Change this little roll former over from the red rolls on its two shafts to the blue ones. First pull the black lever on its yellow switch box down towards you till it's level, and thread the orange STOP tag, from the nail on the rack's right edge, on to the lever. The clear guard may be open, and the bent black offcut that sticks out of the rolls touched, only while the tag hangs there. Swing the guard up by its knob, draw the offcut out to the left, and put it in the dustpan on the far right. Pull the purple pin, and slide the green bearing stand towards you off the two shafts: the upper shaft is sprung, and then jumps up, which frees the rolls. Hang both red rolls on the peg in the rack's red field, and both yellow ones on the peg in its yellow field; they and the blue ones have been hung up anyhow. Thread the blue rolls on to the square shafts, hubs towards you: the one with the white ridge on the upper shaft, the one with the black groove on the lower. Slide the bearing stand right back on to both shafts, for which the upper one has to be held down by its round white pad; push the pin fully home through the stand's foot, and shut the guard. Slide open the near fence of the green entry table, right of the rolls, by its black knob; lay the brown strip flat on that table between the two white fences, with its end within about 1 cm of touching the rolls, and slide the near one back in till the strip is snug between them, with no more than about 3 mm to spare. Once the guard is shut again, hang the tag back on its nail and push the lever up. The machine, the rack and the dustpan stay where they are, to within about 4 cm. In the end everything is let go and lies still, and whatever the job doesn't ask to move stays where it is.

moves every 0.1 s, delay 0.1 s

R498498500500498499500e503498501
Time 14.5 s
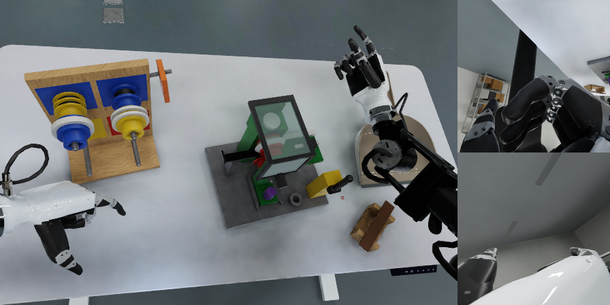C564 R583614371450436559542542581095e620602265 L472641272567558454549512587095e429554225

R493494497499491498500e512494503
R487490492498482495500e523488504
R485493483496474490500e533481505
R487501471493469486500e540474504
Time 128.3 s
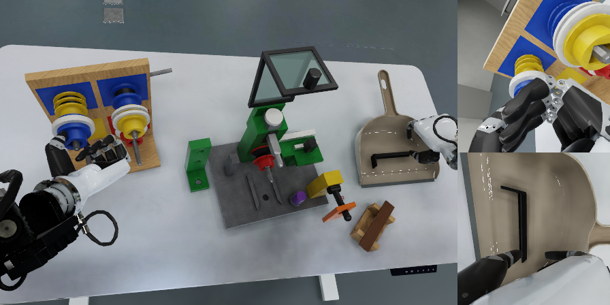C564 R648668343492597525483474595029e654584256 L458631309447541574562578502033e429570215

L500500501500500500490
L500499499
L500498497
L502498491
L504499487
L505500485
L503499487
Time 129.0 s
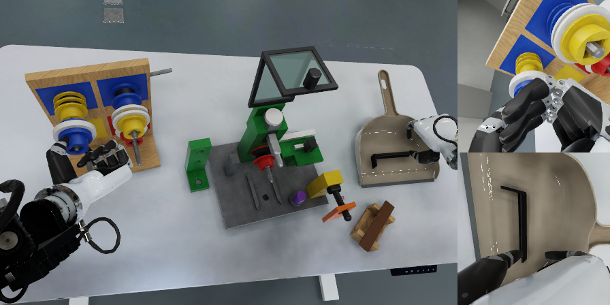C564 R648668343492597525483474595029e654584256 L460630306447541574563578502034e429568213

L503500487
L503500486
L504500486
L503500487
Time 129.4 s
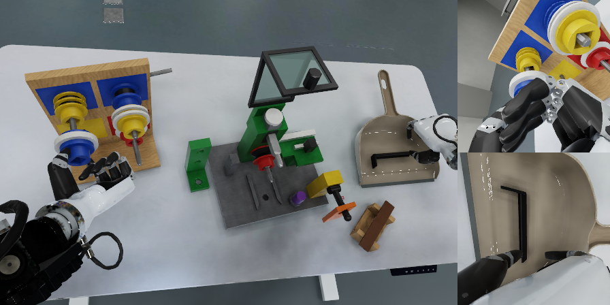C564 R648668343492597525483474595029e654584256 L461630301447541574563578502034e428565211

L503500489e499488498
L503500489e499489499
L502497492
L502499492
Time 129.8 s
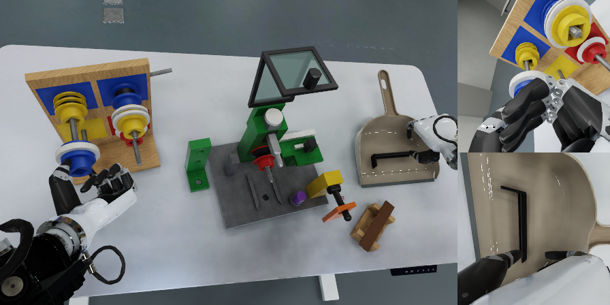C564 R648668343492597525483474595029e654584256 L462630296447541574563578502034e428561209

L502500492
L502500492
L502500494
L505496497
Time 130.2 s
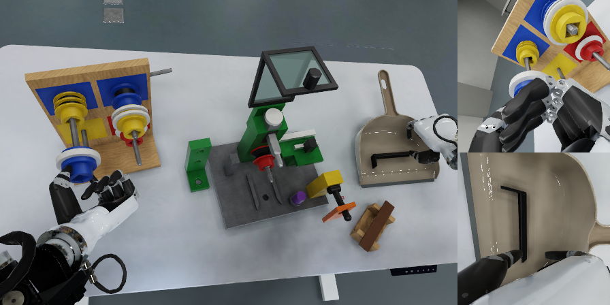C564 R648668343492597525483474595029e654584256 L463629294447540574563578502034e428559209

L508492499
L511488501
L510489501
L506494502
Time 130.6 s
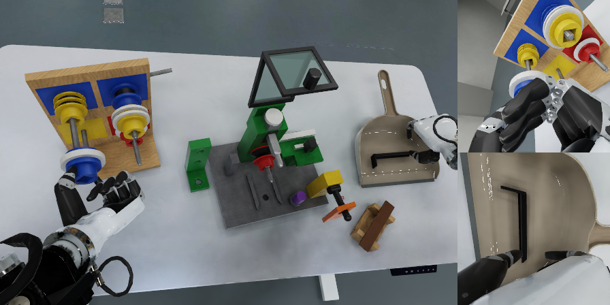C564 R648668343492597525483474595029e654584256 L466626293446541574562578502034e428559209

L502498501
hold
hold
L502501501500499498490e500502501
L507506504501497494490e501509503
